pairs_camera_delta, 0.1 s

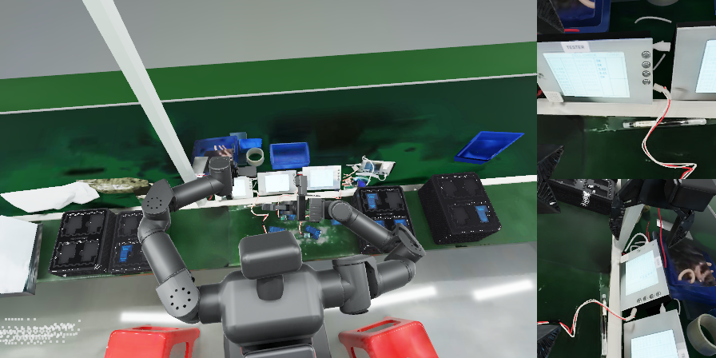R 8 115 1300, -68 3 73, 73 5 68, 108. L -175 36 1419, -1 34 94, 7 94 -34, 108. Camera 1409, -2 -48 -88

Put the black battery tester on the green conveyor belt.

R: position x=+0 y=+0 z=+0 rotation rx=+0.0 ry=+0.0 rz=-0.1 grip=-1 | L: position x=+0 y=+5 z=-7 rotation rx=+1.2 ry=-0.2 rz=+0.1 grip=-1
